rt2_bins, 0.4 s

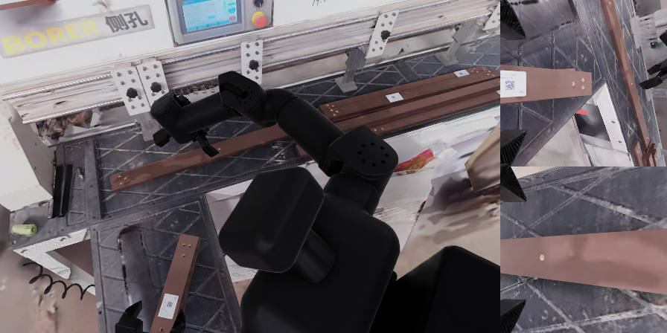R 516 -355 70, -24 -33 -91, 82 -57 0, 108. L 276 162 134, 32 -75 -57, -92 -39 0, 102. Camera -1 179 1032, 30 -46 -84, -83 -55 0

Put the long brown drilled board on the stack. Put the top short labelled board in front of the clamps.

0 125 119 102 129 128 128 17 132 121 99 127 128 129 40
